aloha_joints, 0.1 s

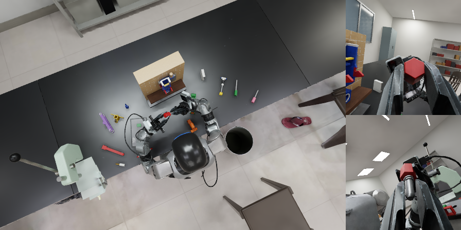R joints -26 -14 -7 -5 67 57 68, 232 -19 210, -6 83 56, 75 41 -53, 11. L joints -14 22 7 -37 -58 35 -44, 227 16 232, 23 -87 43, -97 -17 16, 21. Camera 17 69 1189, 20 -8 -98, -41 -91 -1
[-0.250, 0.378, 0.120, -0.651, -1.019, 0.606, -0.770, 0.25, -0.458, -0.240, -0.120, -0.087, 1.165, 0.994, 1.185, 0.14]

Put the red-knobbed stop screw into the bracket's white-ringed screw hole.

[-0.250, 0.377, 0.119, -0.651, -1.016, 0.606, -0.771, 0.11, -0.453, -0.241, -0.121, -0.094, 1.169, 0.996, 1.184, 0.25]
